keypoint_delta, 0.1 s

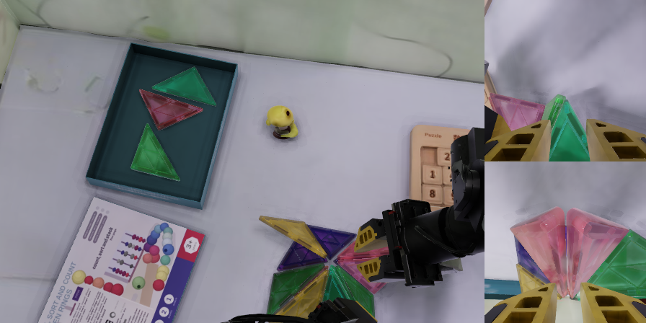R 156 763 160, -60 80 -4, 10 2 -100, 16. L 136 768 69, 58 77 27, -49 60 -63, 25. Camera 817, 0 94 35, 100 0 0

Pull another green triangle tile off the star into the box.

R501500501501502503503502494 L502493501512488510498501495
